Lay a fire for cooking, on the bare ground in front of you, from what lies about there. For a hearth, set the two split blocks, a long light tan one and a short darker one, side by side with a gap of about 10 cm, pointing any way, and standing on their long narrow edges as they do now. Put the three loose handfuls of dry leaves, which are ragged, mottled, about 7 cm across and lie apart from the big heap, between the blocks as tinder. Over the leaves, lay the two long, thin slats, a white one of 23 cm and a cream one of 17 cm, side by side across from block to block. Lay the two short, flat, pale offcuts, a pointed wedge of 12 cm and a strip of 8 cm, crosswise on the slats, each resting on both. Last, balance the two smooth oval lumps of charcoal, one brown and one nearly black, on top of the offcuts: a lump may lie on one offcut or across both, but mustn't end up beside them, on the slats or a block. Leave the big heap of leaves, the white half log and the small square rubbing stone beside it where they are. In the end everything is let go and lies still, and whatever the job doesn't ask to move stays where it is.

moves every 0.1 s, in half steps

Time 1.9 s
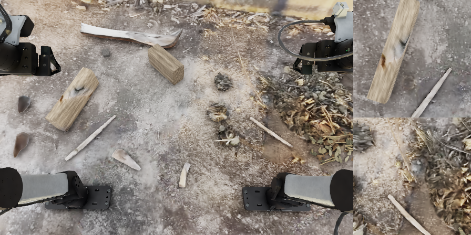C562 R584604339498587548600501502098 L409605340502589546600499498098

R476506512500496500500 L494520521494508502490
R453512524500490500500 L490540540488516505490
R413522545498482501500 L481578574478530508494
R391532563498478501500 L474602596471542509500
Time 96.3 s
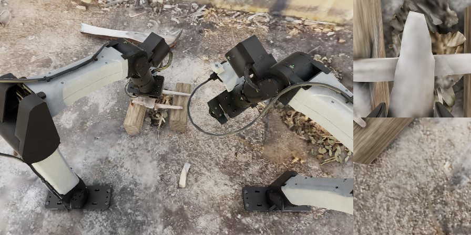C562 R531631328477592532581500558097 L476651350505597525598500481034

L495514491
L495512491
L498508494
L499504496
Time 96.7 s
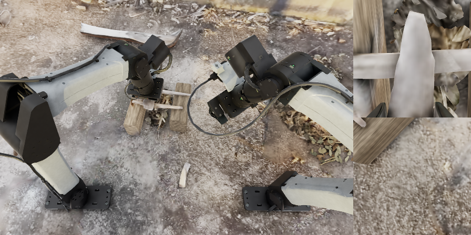C562 R531631328477592532581500558097 L475653349504597523598500481034

hold
hold
hold
L502500499500502500514
L502500499500502500510
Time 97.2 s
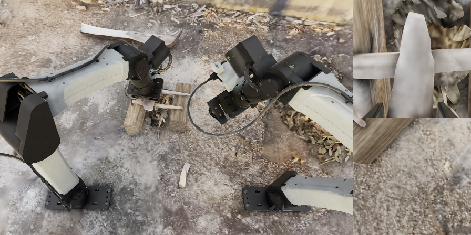C562 R531631328477592532581500558097 L475653349504597523598501480041

L502500499500502500506
hold
hold
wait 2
R485510479494510500495 L500476500
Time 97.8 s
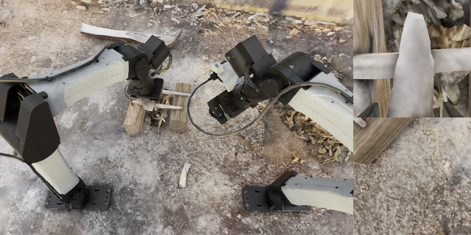C562 R531631328477592532582501558096 L475653349504597523598501479044

R471520459492520499495 L500452500
R448536423486540499490 L503422500
R436546400482560497490 L503402503
R430554386480580496490 L455418481
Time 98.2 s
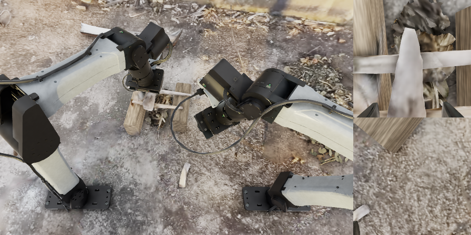C562 R520637314481594527588504548084 L476642351506596526598499479044

R434558385482594494490 L406446457494504502500
R438564387488604492490 L353476436493506504515
R439564391492610494490 L333478430497508503515
R444558406499604496490 L335484430502514499522
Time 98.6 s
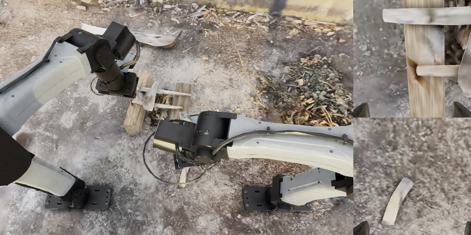C562 R507650293498598521600500510069 L453640342503598522598501481062

R448554421503598497490 L345494435503518497514
R465542446507576499490 L350506438503520497511
R477532464507554499490 L355510440503524497500
R493512485508534501490 L357512440504526499500
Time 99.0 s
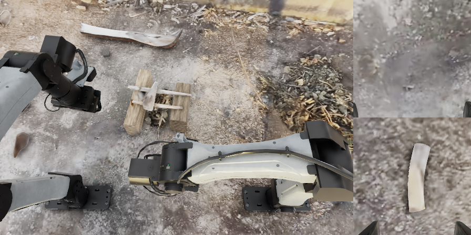C562 R500659283507598520597498476054 L424642332504598522598501481075

R495496497507520502494 L360512440504530499500
R498490501506510500500 L362516439503532497500
R500488503507504499500 L363518441503534497500
R503490503506500498500 L366522441503536497500
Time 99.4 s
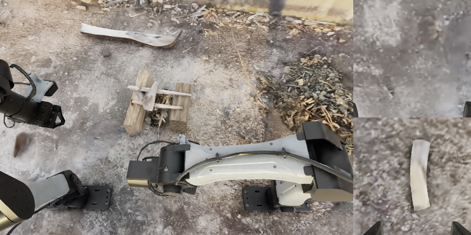C562 R500659282507598520595500469050 L400645323503598522598501481075

R503490503506500498500 L368524444503540497500
R504492502506498495500 L368528449506540498500
R507494502505498493500 L363522456510538499500
R510498502503498495500 L365514468514536504500
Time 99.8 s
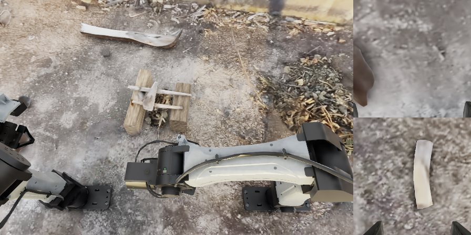C562 R499658282507597522595500470050 L373653310509598518596496472075

R510502502 L370512474514532507500
R507502502 L401508482512528505500
R506502500 L426504490511522504500
R504502499 L463496500510516502500
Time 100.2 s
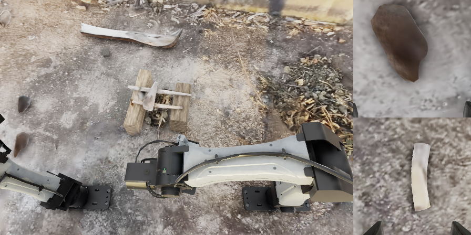C562 R499658283508597523595500470050 L356657305509598518593498463075

R503502500 L485488507508510501500
R503502500 L499486511508506501500
L501484510507504499500
L501486510507502499500
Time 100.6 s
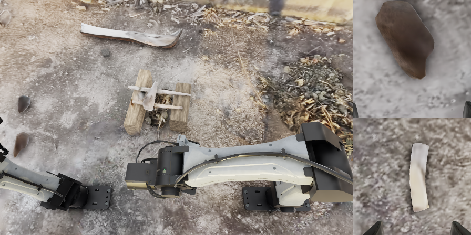C562 R500658283508597522595499470050 L355657305509598519592500460075

L501486510507500499500
L502488509506500498500
L504490505
L506494500
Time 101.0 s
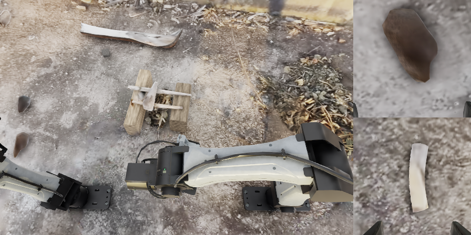C562 R500658283508597522595499470050 L355656307509597522591501459075

L506498498
L503500497
hold
hold
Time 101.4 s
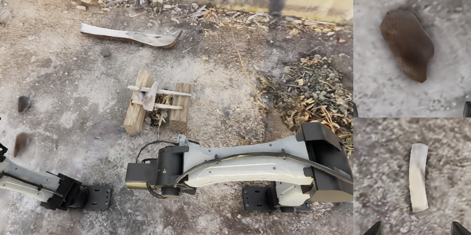C562 R500658283508597522595499470050 L355655307510597522591500460075

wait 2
R506522513
R514544525
R513572531498502501500
R503584531500502506500
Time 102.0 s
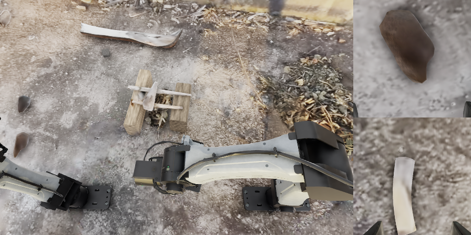C562 R505666285512597522595495469050 L355655307510597522591500460075

R486574520501500510500
R478566511501500510500
R473552505501500510500
R478542505501500507500
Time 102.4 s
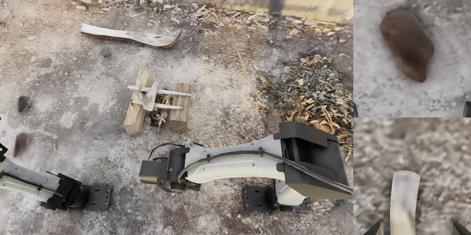C562 R505675287510597522595497470050 L355655307510597522591500460075

R483528504
R487518503
R490514503500502503495
R494512502500502500495
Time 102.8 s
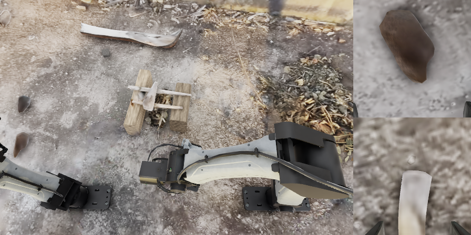C562 R503677287508597522595499470047 L355655307510597522591500460075

R497512503500502500490
R498512501500502500490
R498510501500502500490
R501508502499502498490
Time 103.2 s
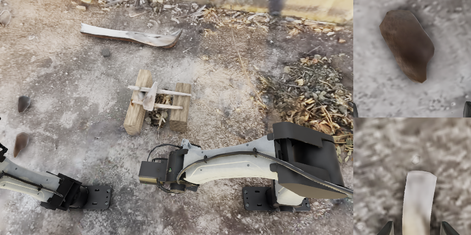C562 R502677287507597522595500470035 L355655307510597522591500460075

R503508500500500497490
R503506500500500497490
R503508500499500498490
R503508500499500498490
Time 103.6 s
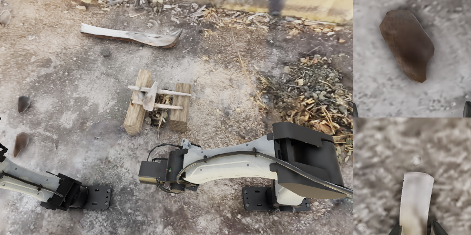C562 R502677287507597523595500470021 L355655307510597522591500460075

R503506500499500498490
R502506499499500498495
R504484499499500498495
R503462497499500498495
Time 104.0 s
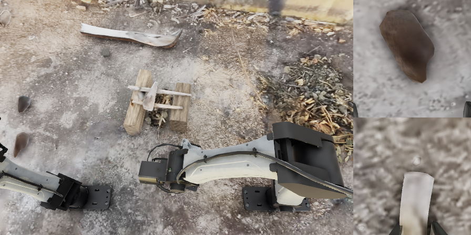C562 R503677287507597523595500470021 L355655307510597522591500460075

R501422507499498498505
R496382514
R485350541501492504500
R486334564501488504500
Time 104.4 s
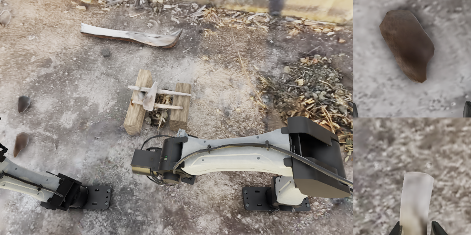C562 R499664292506597523595501470021 L355655307510597522591500460075

R488350594501486502500
R489372614502484496500
R488406628501480492500
R482438633499476490500
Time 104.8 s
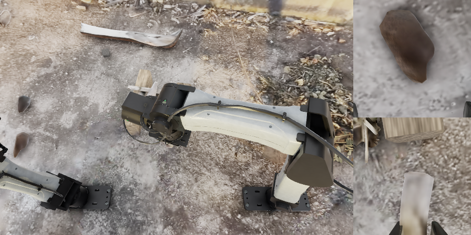C562 R493645313502597525596505471021 L355655307510597522591500460075

R477464637499474490500
R472472640500474494500
R467482628500476497500
R468492614500476500500
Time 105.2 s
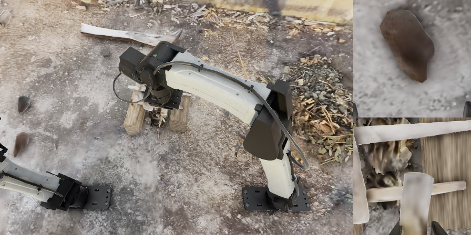C562 R488644339503597526597503477021 L355655307510597522591500460075

R475498579499480498500
R480498551497484500500
R487490519498488501500
R491484502497490503500
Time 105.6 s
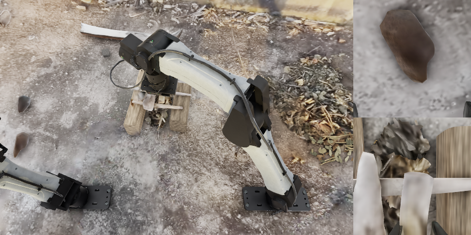C562 R486647349504597525598501483021 L355655307510597522591500460075

R495478491498492504500
R492478494500494506500
R492480494500496506500
R492480494500496506500
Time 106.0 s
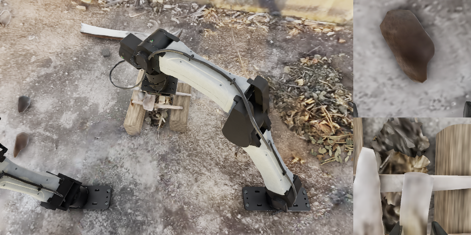C562 R486646348504597524599500485021 L355655307510597522591500460075

R492482496502498506500
R495486497
R497490497
R500490497
R502490499
R502490499
